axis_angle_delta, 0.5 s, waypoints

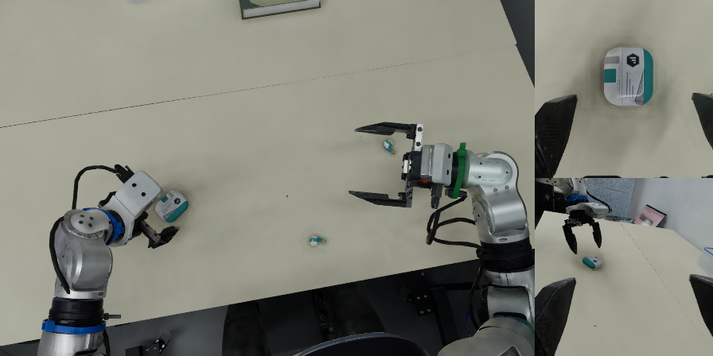R 283 -112 189, 33 94 -8, 92 -30 23, 81. L 308 210 51, 26 -43 -86, -83 -55 2, 81. Camera 132 39 763, 26 -3 -96, -21 -98 -2

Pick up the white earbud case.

right position: -0.3 0.3 1.0; rotation: 0.40 -0.84 0.37 3.0; gripper: 8.1
left position: 0.0 0.0 0.0
